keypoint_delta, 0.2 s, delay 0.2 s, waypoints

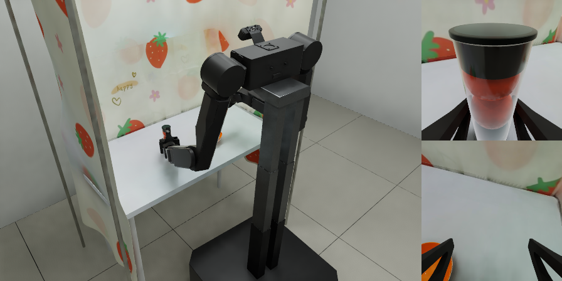R 62 920 1721, -60 58 56, 61 -12 78, 93. L -226 1028 1516, -24 16 96, 97 -3 25, 46. Base. Camera 1104, 0 56 83, 100 0 0

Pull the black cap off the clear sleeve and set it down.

R474498468502502482482506486 L507500500478501491566499517 B500500500
